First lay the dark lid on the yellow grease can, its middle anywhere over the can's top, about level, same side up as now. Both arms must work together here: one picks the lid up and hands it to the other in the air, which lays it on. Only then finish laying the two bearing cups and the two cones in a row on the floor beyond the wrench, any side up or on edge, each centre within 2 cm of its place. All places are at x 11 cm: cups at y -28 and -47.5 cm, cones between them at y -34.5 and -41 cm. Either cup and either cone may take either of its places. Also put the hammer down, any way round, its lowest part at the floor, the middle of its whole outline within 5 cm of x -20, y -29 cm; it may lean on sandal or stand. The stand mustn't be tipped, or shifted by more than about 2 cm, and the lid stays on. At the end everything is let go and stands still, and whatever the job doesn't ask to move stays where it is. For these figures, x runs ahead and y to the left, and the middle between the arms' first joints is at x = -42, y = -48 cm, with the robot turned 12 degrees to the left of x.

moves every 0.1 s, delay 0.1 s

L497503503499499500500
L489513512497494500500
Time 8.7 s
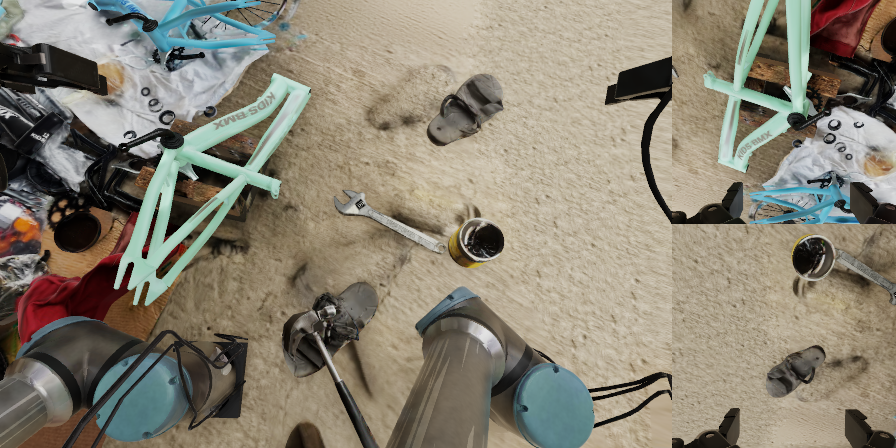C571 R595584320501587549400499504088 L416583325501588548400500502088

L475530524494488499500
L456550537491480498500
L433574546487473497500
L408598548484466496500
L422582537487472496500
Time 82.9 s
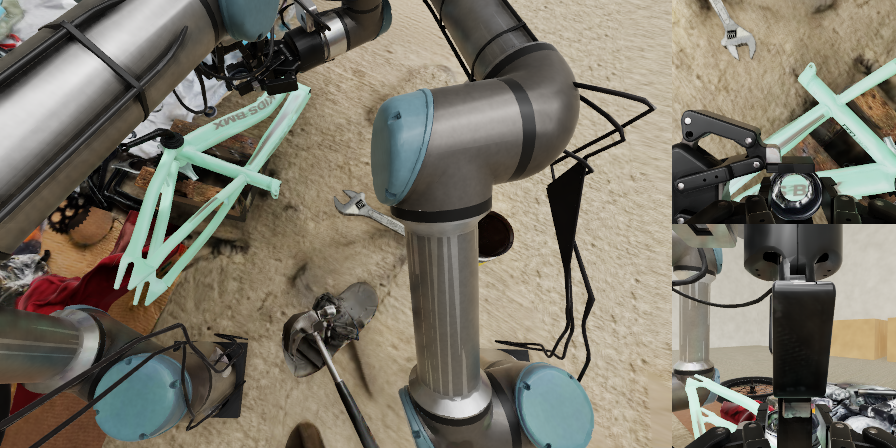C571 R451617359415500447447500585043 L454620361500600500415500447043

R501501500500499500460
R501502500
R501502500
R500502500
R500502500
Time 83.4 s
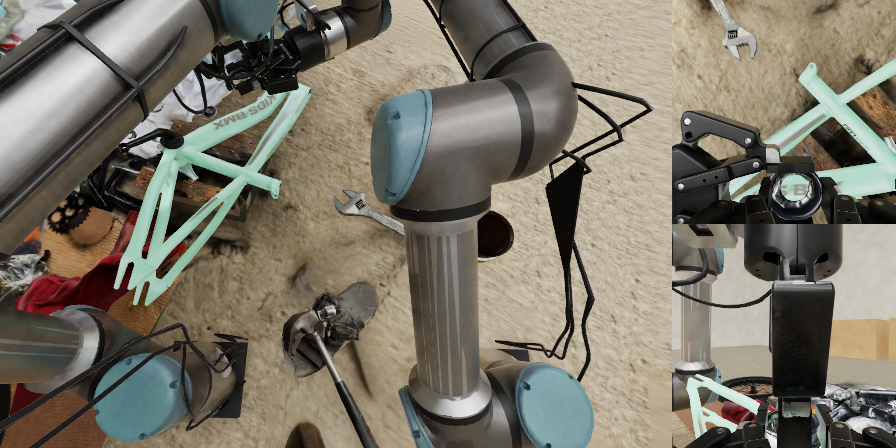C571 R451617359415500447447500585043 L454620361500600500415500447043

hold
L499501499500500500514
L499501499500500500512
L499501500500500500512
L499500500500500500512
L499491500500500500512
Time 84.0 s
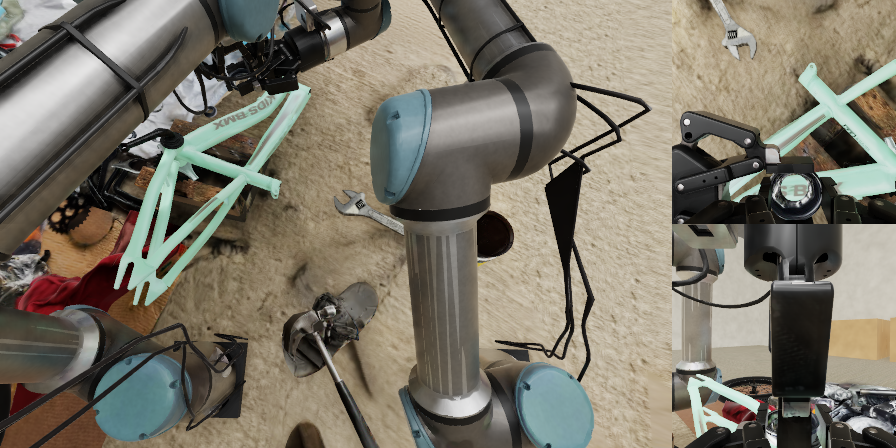C571 R451617359416500446446500584043 L454620361500600500415500447050

L499482500
L495467500
L491455501
L487455502
L485459503
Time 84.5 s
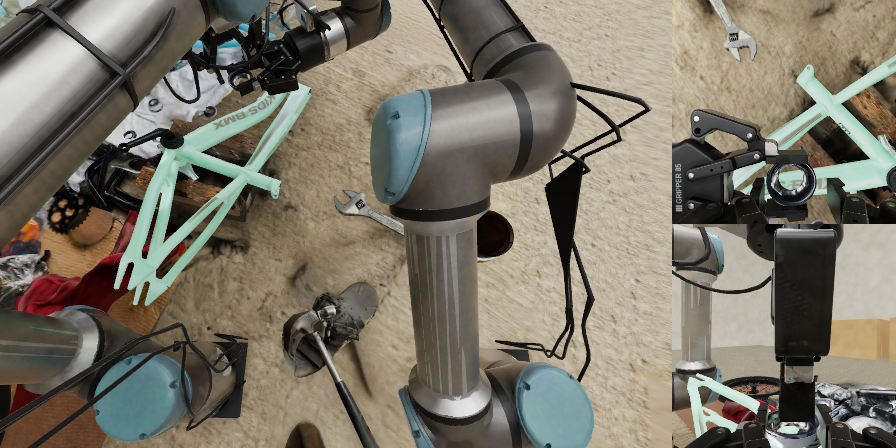C571 R451617359416500446446500584043 L453614361500600500415500447055

L488471502
L492481501
L495490501
L498495500
L499497500
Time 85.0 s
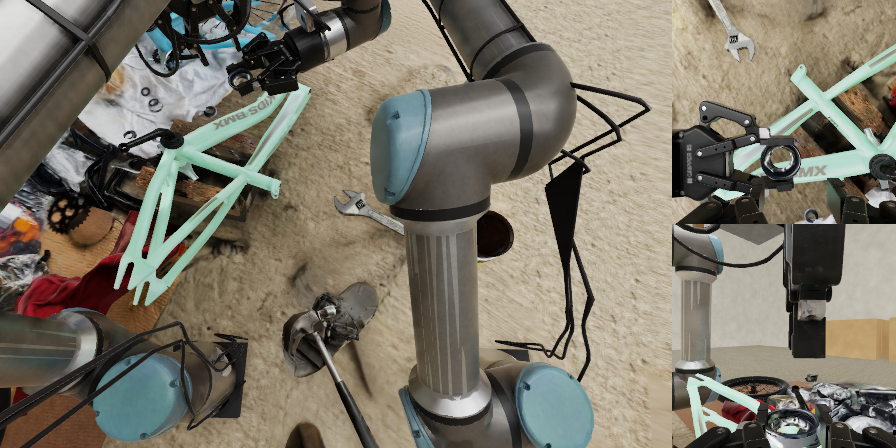C571 R451617359415500447447500585043 L450606362500600500415500447055

hold
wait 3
R501502500
R504508501501500500490
R508517502502499499490
R514529503503497497490
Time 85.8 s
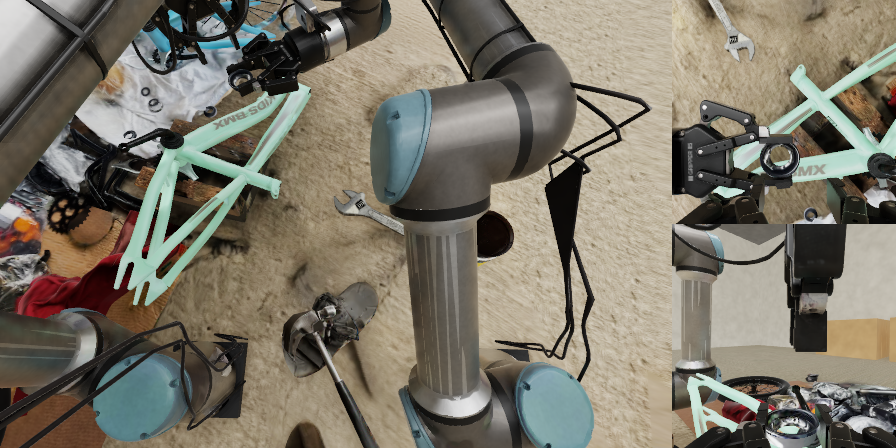C571 R451618359416500446446500584043 L450605362500600500415500447055

R520541504504496496490
R525552505506495494490
R529563505507495492490
R533572506508495491490
R536578507509495489490
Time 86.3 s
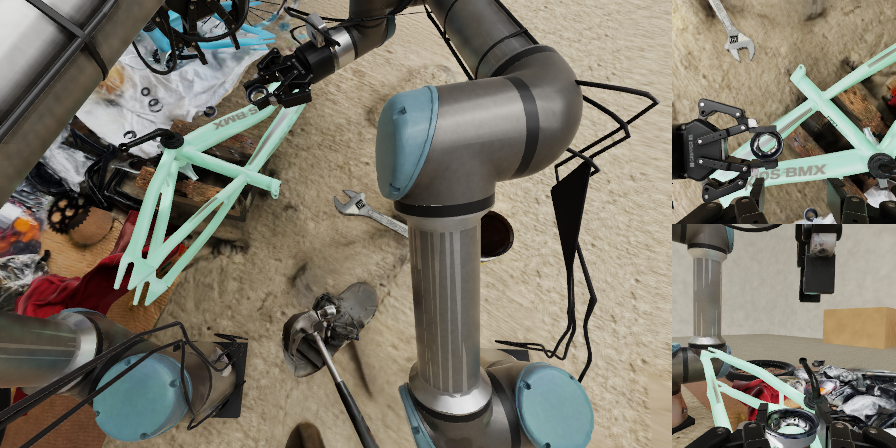C571 R457631360418507443443499582043 L450605362500600500415500447055

R539582507510496487490
R540584508510497486490
R541584508510498485490
R540581509510499485490
R538576509510500485490
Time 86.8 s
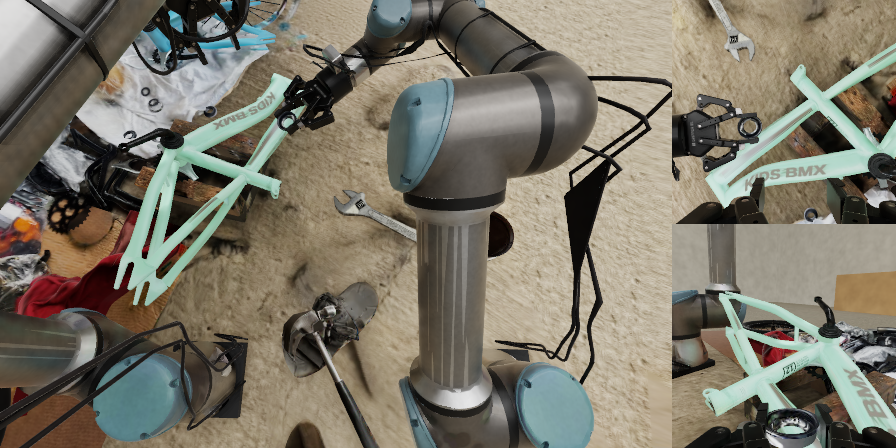C571 R468655362423523441439499579043 L450605362500600500415500447055

R535568508509500486490
R531559508508501487490
R525547507507501489490
R519534505505501492490
R512522504504501495490
